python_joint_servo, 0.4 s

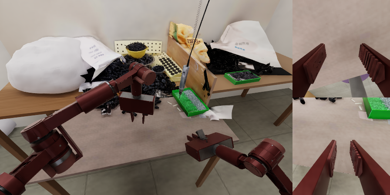R joints 140 -55 -119 -116 33 73 22, 575 -216 67, 74 28 -61, 35 -94 0, 20. L joints -6 105 -24 -40 -62 99 -39, 666 45 88, 0 0 -100, -21 -98 0, 49. Base. Camera 179 1 641, 77 0 -64, 0 -100 0
right.servo_j([2.445, -0.963, -2.071, -2.030, 0.572, 1.281, 0.385])
right.gripper.move(0.020)
left.servo_j([-0.109, 1.839, -0.426, -0.706, -1.083, 1.723, -0.686])
left.gripper.move(0.049)
base.move(0.000, 0.000, 0.000)

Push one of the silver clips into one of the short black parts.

left.gripper.move(0.048)
base.move(0.020, 0.000, 0.000)
